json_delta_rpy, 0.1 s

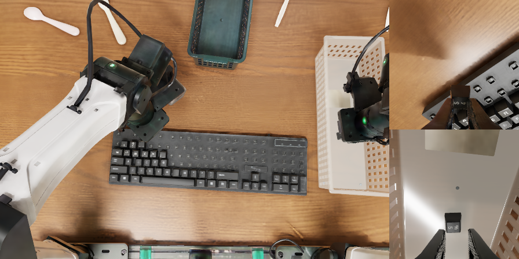R 277 -318 44, 5 -2 -100, 10 -99 3, 20. L 289 120 70, 5 1 -100, -70 -71 -5, 14. Camera 133 3 719, 21 2 -98, 1 -100 -2

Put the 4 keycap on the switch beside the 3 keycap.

{"left": {"position": {"x": -7.4, "y": 0.1, "z": -3.8}, "rotation": {"roll": 0.7, "pitch": -0.2, "yaw": -10.2}, "grip": 0.09}}
